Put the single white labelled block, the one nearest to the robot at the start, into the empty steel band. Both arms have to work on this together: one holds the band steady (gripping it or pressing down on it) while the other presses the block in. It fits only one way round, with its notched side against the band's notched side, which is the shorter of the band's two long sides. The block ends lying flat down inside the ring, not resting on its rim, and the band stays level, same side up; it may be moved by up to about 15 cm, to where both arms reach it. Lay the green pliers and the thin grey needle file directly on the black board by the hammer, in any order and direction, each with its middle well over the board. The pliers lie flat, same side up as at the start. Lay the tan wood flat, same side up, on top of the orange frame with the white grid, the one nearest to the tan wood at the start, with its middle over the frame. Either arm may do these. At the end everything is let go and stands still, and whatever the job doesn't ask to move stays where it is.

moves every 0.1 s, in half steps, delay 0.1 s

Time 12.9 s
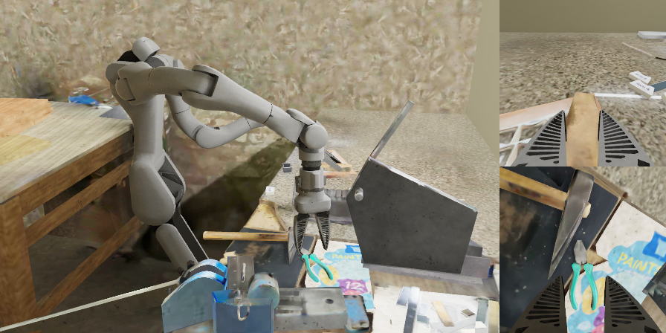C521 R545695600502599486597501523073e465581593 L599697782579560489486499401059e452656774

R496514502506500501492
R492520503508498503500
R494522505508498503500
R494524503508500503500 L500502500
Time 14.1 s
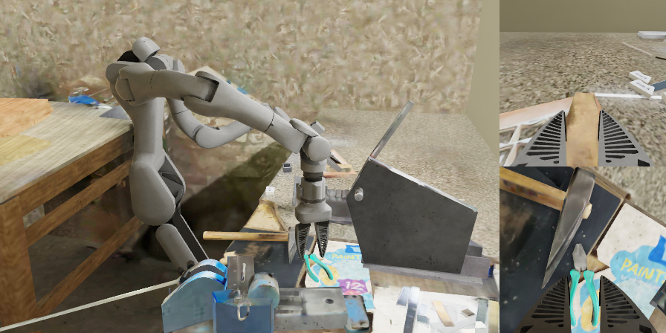C521 R545701600501600495597500524055e465585593 L599697782579560489486499401059e452656774

R496508502
R496508500
R496508500
R496506502
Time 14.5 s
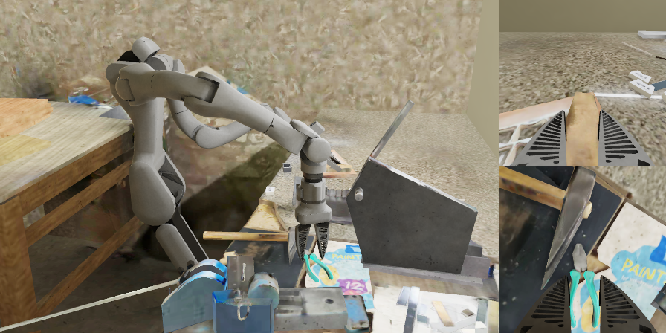C521 R545702600501600495597500524055e465586594 L599698782579560489486499401059e452656774

R496506502
R496506502
R496504502
R496504502
R496504502
R496504502
R496504502
R496504500
R496502500
R498502500
hold
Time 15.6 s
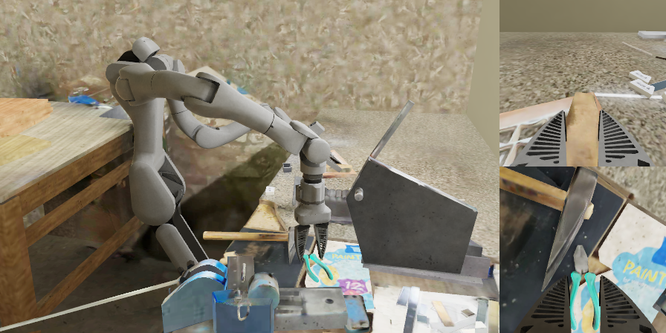C521 R545702601500600496597501525055e465586594 L599698782579560489486499401059e452656774

hold
hold
R500500498500500500460 L500500500500500500517
R500500498500500500460 L500500500500500500517
R502500498500500500460 L500500500500500500516
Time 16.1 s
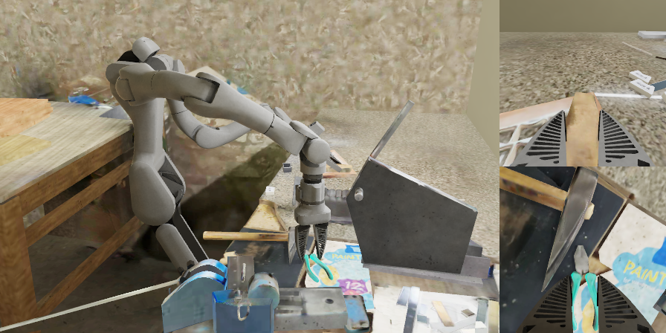C521 R545702601500600496597501525046e465586594 L599698782579560489486499401065e452656774

R500500498500500500460
R500500500500500500460
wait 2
R500492502 L500490500
R500486502 L500480500
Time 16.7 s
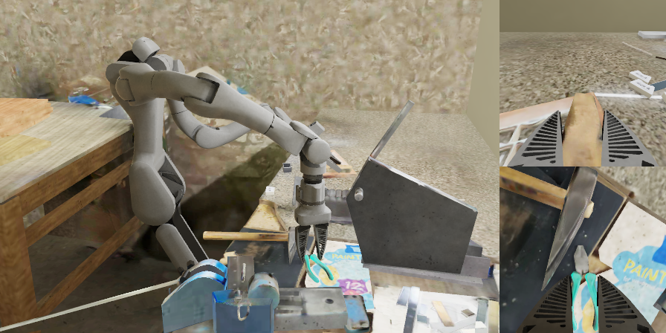C521 R545703600500600496597501524046e465586594 L599698782579560489486499401074e452656774

R500480502 L500470500
R502476498 L502462502
R502464496 L493452507506506503500
R502454496 L483442508511514509500
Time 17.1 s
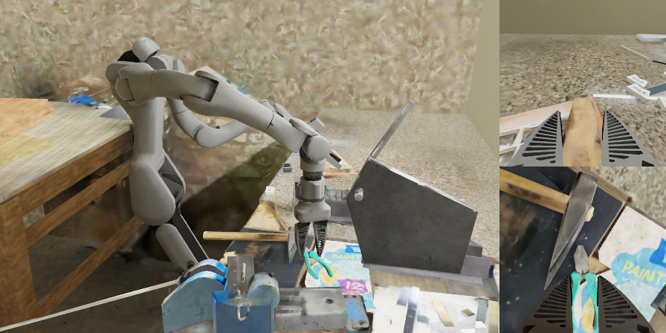C521 R544700601500600496597501525046e465584593 L598692781578561487485499401074e453655777

R497436494500504498490 L466454520520524516500
R489422493500510498490 L453470527529530521500
R466438488500528498490 L446482536533532524500
R444460482500542498490 L448484538533534524500
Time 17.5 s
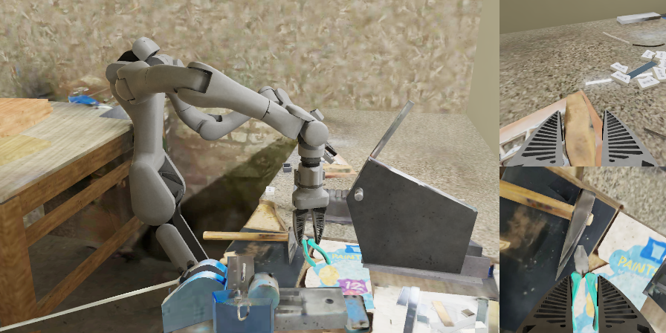C521 R542689601500600496598501519046e461578590 L590687780566572481465509407074e457646793

R431480480500548500490 L448486542535534522500
R435490481500550498490e449476472 L450484540535534522500
R433498481500548498490e449484474 L451484534533534522500e519374580
R436494483498548496490 L452478538533534522500
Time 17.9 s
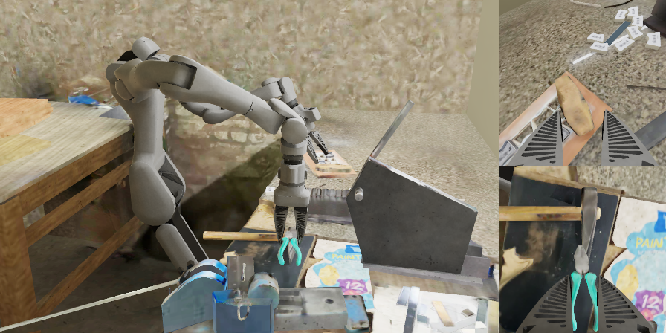C521 R527687598498600497599502486046e451574584 L577688781546587483438518423074e461628809

R436500483500548498490 L457472549534534520500
R436504483500546498490 L458468537532534519500
R444512482500540498490 L462462536530534519500
R448518486500534500490 L463460530530536519500e531366507
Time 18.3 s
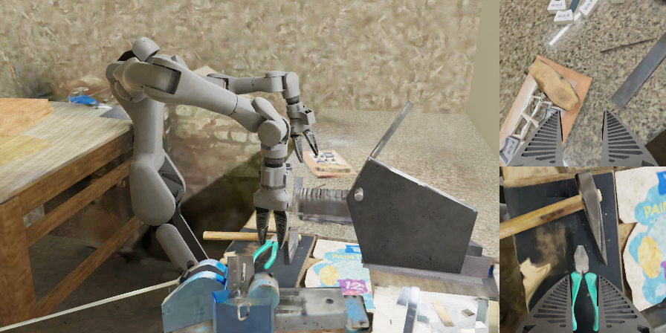C521 R514688595498600497589501455046e442575579 L563690785525597493417518448074e466603818

R463526490500526500490 L475450531530534515500
R477534493500518500490 L479448525530536515500
R485538496500508500490 L474452517528538517500e537382474
R492534497 L471456513528540519500e538386464
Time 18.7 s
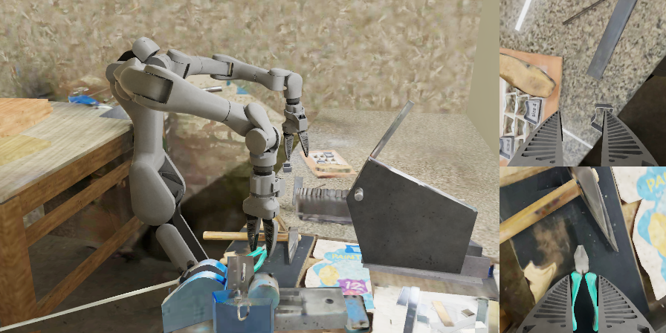C521 R508694593498600497581500441046e437579578 L551691790508599509405510472074e473583816

R498526500 L475464509526538515500e534406460
R500522502 L483470508523536511500e530426460
R502518502 L504486498512522503500
R502514500 L505514493504508500500
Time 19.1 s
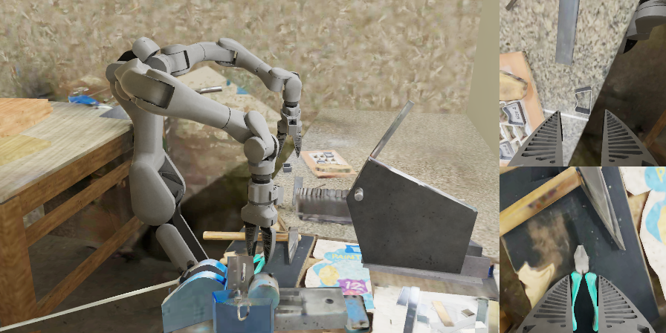C521 R507699593497600497580501440046e437581578 L543690794499597524400500496074e479569810

R502510500 L494526499
R502510502 L488526503
R502506502 L492514503e505486491
L494506503e505484491
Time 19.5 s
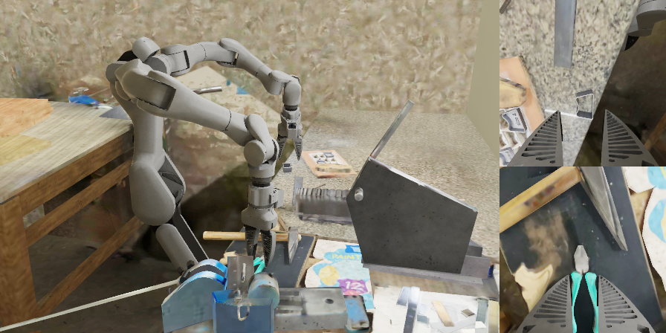C521 R507701593497600497580500440046e438582578 L541694793499597525400499498074e481569808

L514486500
L508492501
L504496502
L504496502
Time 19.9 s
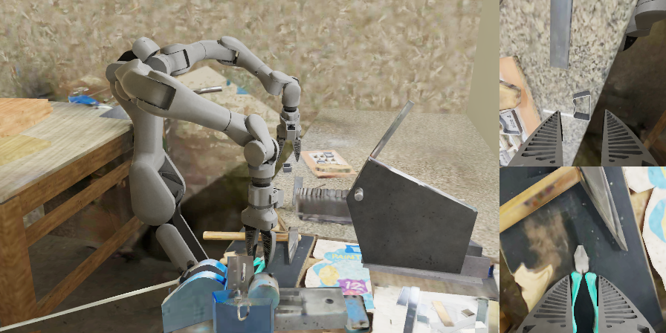C521 R507701593497600497580500440046e438582578 L542694793499597525400500498074e481568807

L504498502
L502498502
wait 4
R502502502500500500518 L500502502502500500483
R502502502500500500518 L500506502502500500483
R500502502500500500517 L498514500500502500493
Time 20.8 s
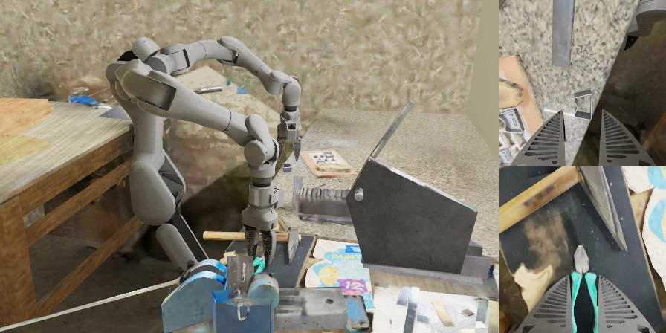C521 R507701593497600497580501440053e438582578 L542694793500597526400500498059e482567807

L494520501e507488489
R502490500 L492522499e510486485
R502482500 L507508493
R502464498 L504512496
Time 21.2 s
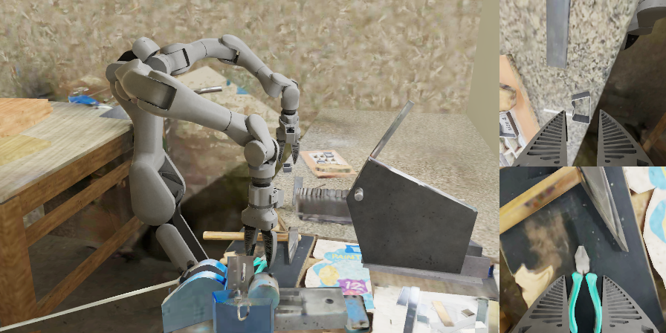C521 R507701593497600497580501440062e438582578 L541697794499597526400500498056e483566806

R502452498 L496520496
R504440498 L492520497
R504436498 L492518497e509494487
R506438497 L494516497e510490485
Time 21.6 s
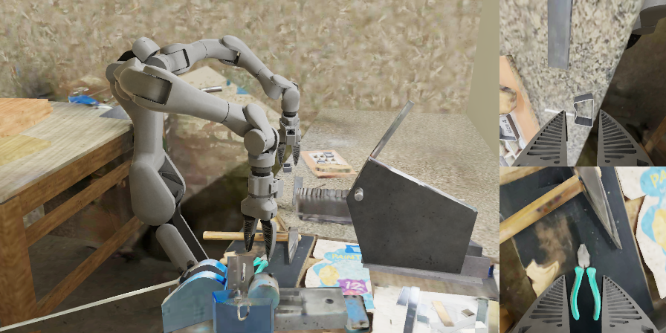C521 R506692593497600498580501441062e436579578 L541700794500597526400500498056e484567805

R506444497 L507504493
R506458497e496470500 L503504494
R506470497e498472502 L496508496
R512478497 L494508497
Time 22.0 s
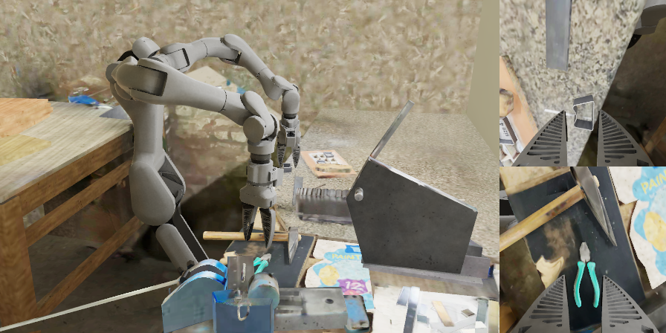C521 R505684593496600498580502440062e435574577 L542701794500596526400501498056e485566803

R508488499 L494506497
R504496502 L494506497
R502496502 L494506497
L496504498
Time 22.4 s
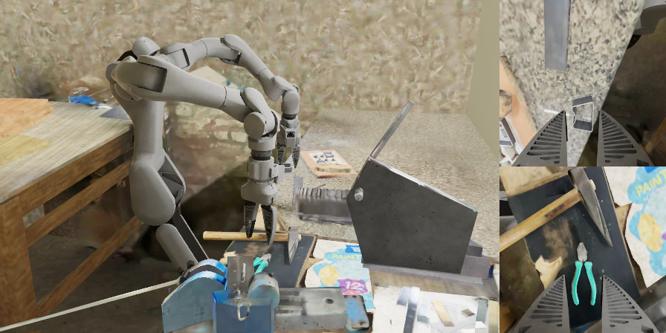C521 R507682593497600497580501440062e435573578 L542702793500597526400501498056e485566803

L496502498
L498502498
hold
L498502498
L496502498
L496502498
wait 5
L500502500500500500460
